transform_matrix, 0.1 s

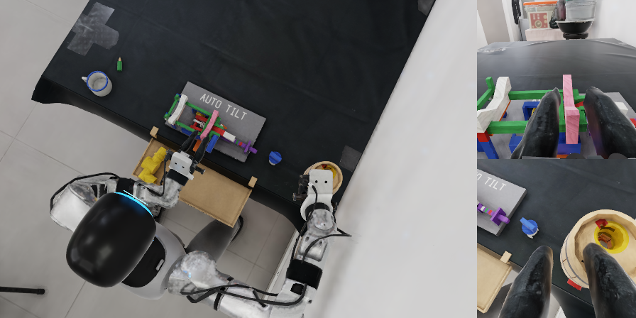R 308 -254 185, 61 35 -72, 49 -87 -1, 25. L 287 36 114, 100 4 0, 4 -100 -1, 21. Camera 101 -177 1220, 16 9 -98, 49 -87 0
right matrix: 0.630 0.487 0.605 0.308 0.340 -0.873 0.348 -0.254 0.698 -0.013 -0.716 0.185; gripper: 0.025
left matrix: 0.000 0.038 0.999 0.287 -0.006 -0.999 0.038 0.036 1.000 -0.006 0.001 0.114; gripper: 0.021

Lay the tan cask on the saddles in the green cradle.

right matrix: 0.640 0.472 0.607 0.315 0.335 -0.881 0.333 -0.254 0.692 -0.010 -0.722 0.174; gripper: 0.026
left matrix: -0.001 0.037 0.999 0.287 -0.005 -0.999 0.037 0.036 1.000 -0.005 0.001 0.114; gripper: 0.020
